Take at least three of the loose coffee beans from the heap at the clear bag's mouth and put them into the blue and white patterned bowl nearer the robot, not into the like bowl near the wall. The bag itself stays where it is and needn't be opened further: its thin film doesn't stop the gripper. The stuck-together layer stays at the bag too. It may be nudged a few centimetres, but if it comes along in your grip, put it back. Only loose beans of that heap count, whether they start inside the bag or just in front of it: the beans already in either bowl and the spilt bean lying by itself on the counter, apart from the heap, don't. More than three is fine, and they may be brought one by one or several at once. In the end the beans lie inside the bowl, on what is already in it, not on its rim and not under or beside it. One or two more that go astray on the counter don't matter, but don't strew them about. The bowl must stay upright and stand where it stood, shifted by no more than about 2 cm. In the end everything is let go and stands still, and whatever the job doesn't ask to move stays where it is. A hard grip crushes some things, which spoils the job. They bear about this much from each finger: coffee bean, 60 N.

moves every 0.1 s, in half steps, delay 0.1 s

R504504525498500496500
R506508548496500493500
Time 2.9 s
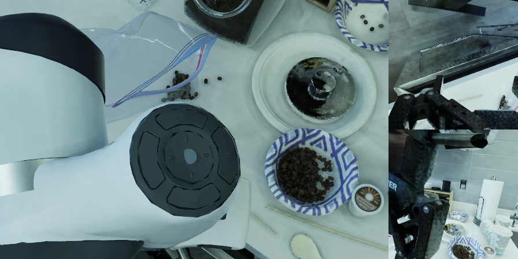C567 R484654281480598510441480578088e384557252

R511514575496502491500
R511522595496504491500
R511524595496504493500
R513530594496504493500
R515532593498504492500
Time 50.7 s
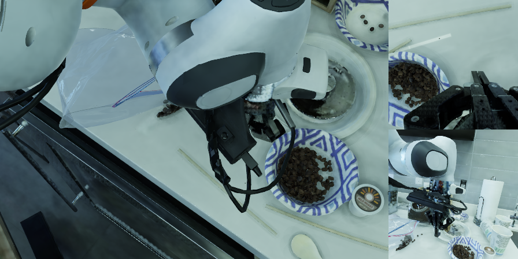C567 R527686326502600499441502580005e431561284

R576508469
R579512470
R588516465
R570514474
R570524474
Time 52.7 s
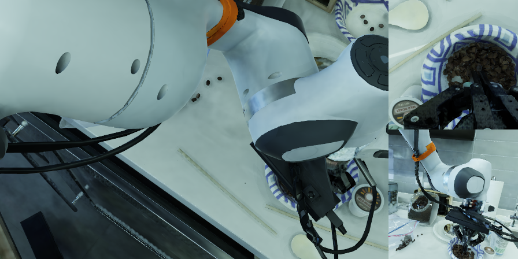C567 R550699311499600498440501580015e450573288

R519508506
R519506506
R519506506
R516506505
R511506504
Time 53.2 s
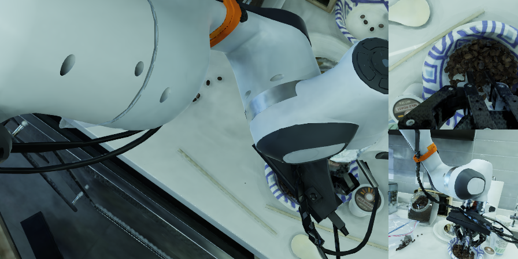C567 R552699312500600499441500580018e451573288

R504504504
R502502504
hold
hold
hold
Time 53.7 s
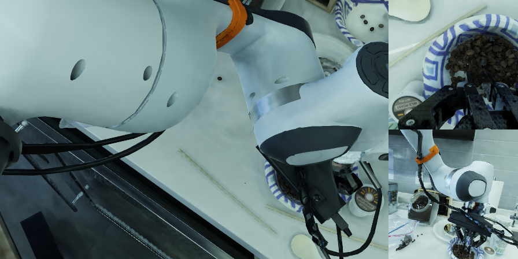C567 R553700312500600500440500580018e452574288

hold
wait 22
R496472500498500501522
R495444498498500501522
R489414496499500503518
R487394493498500501508
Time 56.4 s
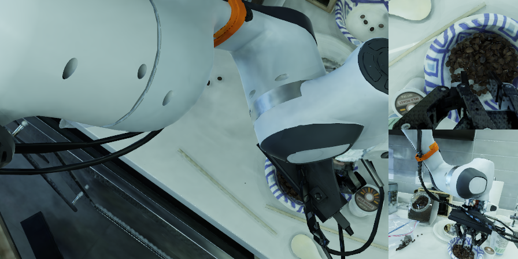C567 R552695312500600501441499580040e450572287

R484394490
R480400487
R481436489
R485470492
R488494495495500503500
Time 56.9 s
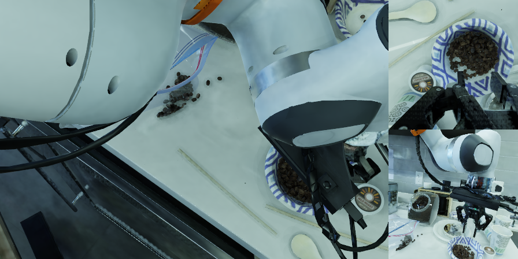C567 R551678311501600503440499580040e443566283

R494508496495500503500
R496508497495500503500
R499506498494500501500
hold
R503504501
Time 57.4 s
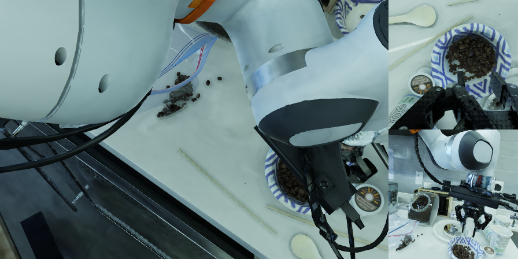C567 R549678311500600501440499580040e442565283

R503504501
R504502500
R506502499
R506500499
R505500502
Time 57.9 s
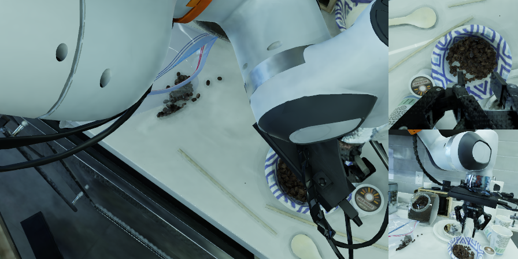C567 R549679310500600500440500580040e442566284

R505498502
R505498502
R504498503
hold
hold
hold
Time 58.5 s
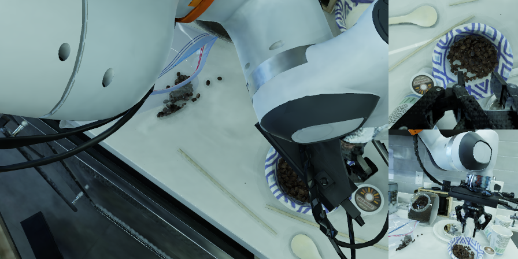C567 R550678311500600500440500580040e442566284

hold
hold
hold
hold
hold
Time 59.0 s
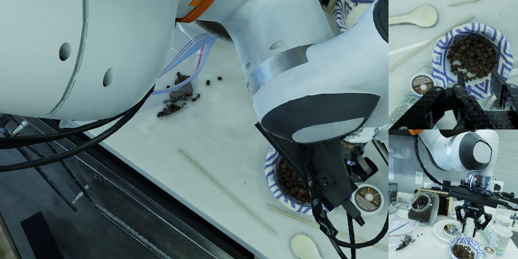C567 R550678311500600500440500580040e442566284

hold
hold
hold
hold
hold
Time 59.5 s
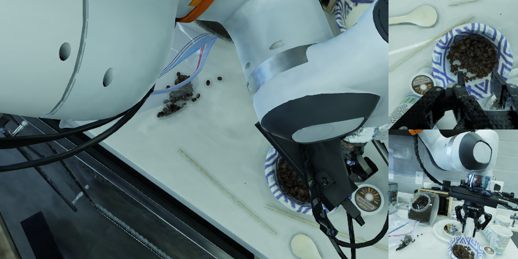C567 R550678311500600500440500580040e442566284

hold
hold
hold
hold
hold
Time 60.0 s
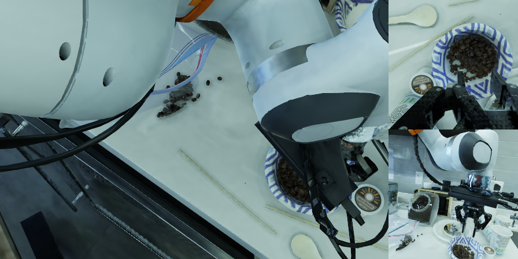C567 R550678311500600500440500580040e442566284

done
